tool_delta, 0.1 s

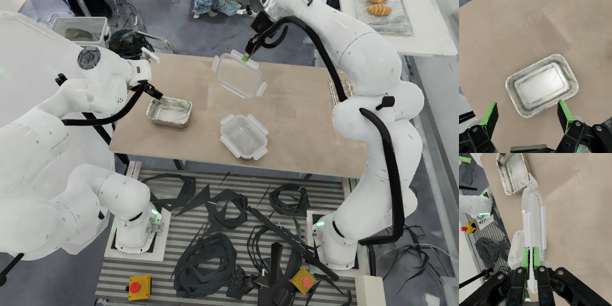R 70 715 761, -53 80 -28, 39 53 75, 3. L -291 792 673, 21 87 44, 79 11 -60, 81. Camera 991, 1 89 45, 100 -1 0

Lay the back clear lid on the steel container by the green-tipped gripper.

R523479523504502506497 L495494490500500500500
